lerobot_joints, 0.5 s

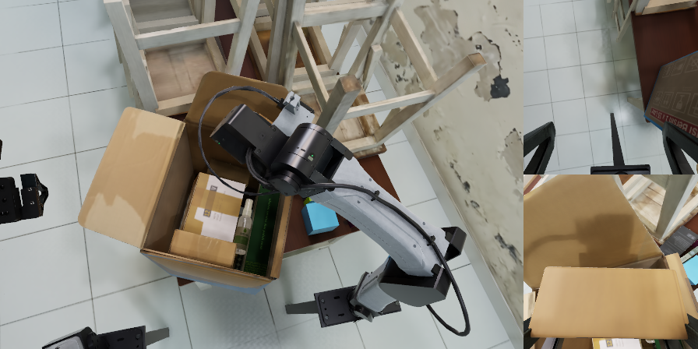R joints 48 100 116 -82 33 80, 318 -94 499, 64 -11 -76, -51 -80 -31, 76. L joints 12 78 98 -85 7 11, 274 349 493, 45 -2 -89, -1 -100 2, 98. Camera 30 25 1062, 36 -16 -92, -18 -98 11
{"right_j1.pos": 48.1, "right_j2.pos": 100.1, "right_j3.pos": 116.5, "right_j4.pos": -82.1, "right_j5.pos": 33.4, "right_j6.pos": 79.5, "right_grip.pos": 77, "left_j1.pos": 11.9, "left_j2.pos": 77.8, "left_j3.pos": 98.2, "left_j4.pos": -84.8, "left_j5.pos": 6.6, "left_j6.pos": 11.0, "left_grip.pos": 100}

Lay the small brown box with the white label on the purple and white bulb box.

{"right_j1.pos": 35.5, "right_j2.pos": 89.6, "right_j3.pos": 113.3, "right_j4.pos": -84.5, "right_j5.pos": 19.6, "right_j6.pos": 79.0, "right_grip.pos": 70, "left_j1.pos": 11.9, "left_j2.pos": 77.8, "left_j3.pos": 98.2, "left_j4.pos": -84.8, "left_j5.pos": 6.6, "left_j6.pos": 11.0, "left_grip.pos": 100}
